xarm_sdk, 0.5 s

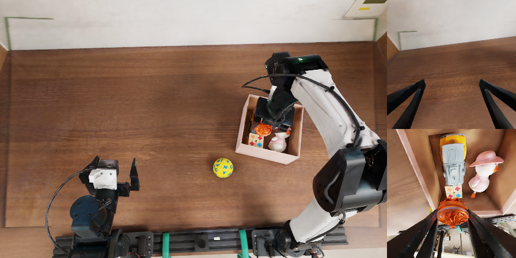R 322 -196 142, -15 10 -98, -35 -93 -4, 51. L 226 241 158, 95 -3 -30, -6 -99 -10, 99. Camera 69 26 794, 36 -1 -93, -3 -100 0
right.set_servo_cartesian([321.6, -196.0, 142.0, -177.6, 10.1, -20.3])
right.set_gripper_position(434)
left.set_servo_cartesian([226.0, 241.2, 157.9, -161.8, -71.3, -21.0])
left.set_gripper_position(847)

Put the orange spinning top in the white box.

right.set_servo_cartesian([306.9, -188.3, 80.5, -180.2, 14.5, -20.5])
right.set_gripper_position(291)
